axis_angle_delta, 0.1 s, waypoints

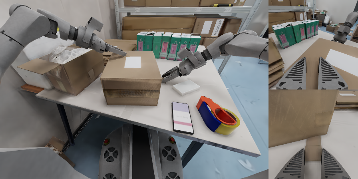R 354 -165 774, 23 69 -68, 95 -32 1, 55. L 387 95 937, 41 -76 -50, -88 -47 0, 43. Base. Camera -233 27 1162, 78 0 -63, -1 -100 -2

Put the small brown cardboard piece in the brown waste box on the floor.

right position: 0.0 -1.3 -0.5; rotation: -0.66 0.39 -0.64 1.3; gripper: 1.5
left position: 0.1 0.0 0.0; rotation: 0.57 -0.03 -0.82 0.3; gripper: 4.4
base: 0.0 0.0 0.0
